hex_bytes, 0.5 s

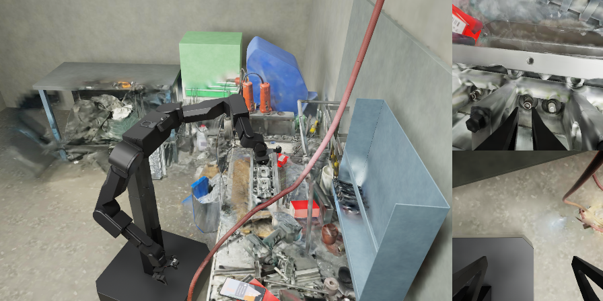R -289 1542 1097, 41 90 -17, -37 0 -93, 99. L 200 1080 1446, 23 96 17, 4 16 -99, 15. Base. Camera 1214, 0 56 83, 100 0 0

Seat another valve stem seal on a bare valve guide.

80080080080080080001C80A80A7A68067FE800C32800800800
